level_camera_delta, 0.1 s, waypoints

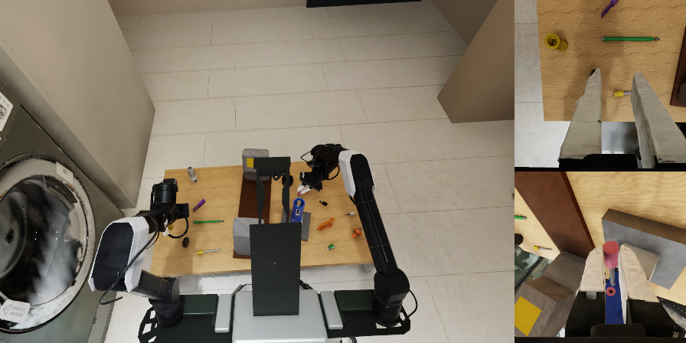R 155 1075 620, -54 83 -15, 83 49 -27, 12. L -299 892 452, -3 81 58, 100 0 5, 25. Camera 1439, -2 83 56, 100 3 0

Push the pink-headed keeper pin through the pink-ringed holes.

R493501485501498501488 L500500500500500500499
